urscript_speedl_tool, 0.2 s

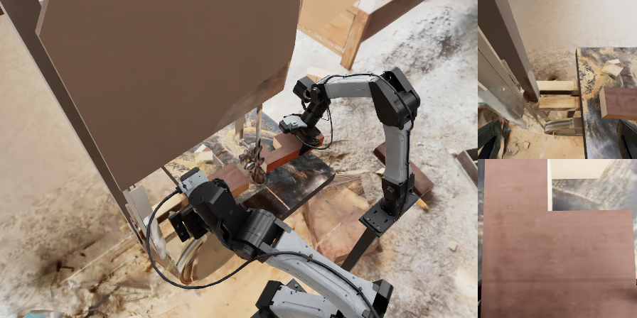R 191 982 780, -42 87 -26, -51 1 86, 98. L -111 718 395, -54 56 63, 75 0 66, 98. Camera 1015, 0 81 59, 100 0 0

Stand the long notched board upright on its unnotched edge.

speedl(in_tool([0.003, -0.003, 0.003, 0.01, 0.01, -0.02]), a=5) # right
rq_move(104) # right
speedl(in_tool([0.000, 0.000, 0.000, 0.00, 0.00, 0.00]), a=5) # left
rq_move(0) # left
